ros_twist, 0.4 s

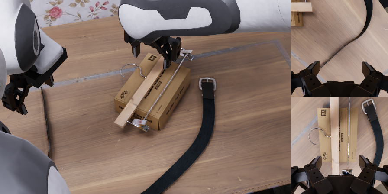R 623 -50 202, 2 0 -100, -67 -74 -1, 75. L 556 236 220, 2 2 -100, -73 69 0, 84. Camera 20 115 871, 58 -14 -80, -24 -97 0

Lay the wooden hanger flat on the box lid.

right_twist: {linear: {x: -0.017, y: -0.004, z: 0.028}, angular: {x: 0.01, y: 0.00, z: 0.00}}
right_gripper: {position: 0.085}
left_twist: {linear: {x: 0.000, y: 0.000, z: 0.000}, angular: {x: 0.00, y: 0.01, z: 0.00}}
left_gripper: {position: 0.084}
